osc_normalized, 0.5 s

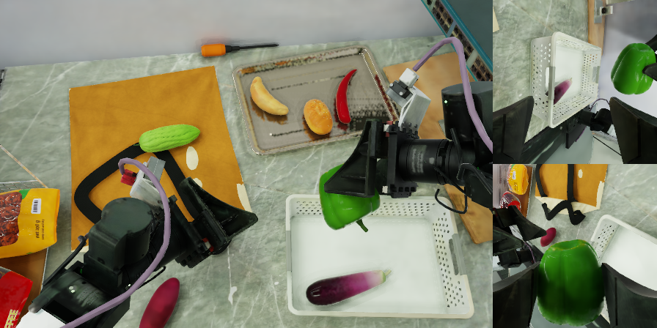R 279 -125 228, 42 70 -58, 25 -70 -67, 68. L 239 48 181, 57 -71 -42, 3 -49 87, 87. Camera 21 38 804, 46 -3 -89, -8 -100 -1

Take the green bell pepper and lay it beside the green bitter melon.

[0.329, 0.368, -0.073, 0.686, 0.279, -0.088, 0.38, 0.323, 0.118, 0.181, -0.468, 0.017, 0.236, -1.00]
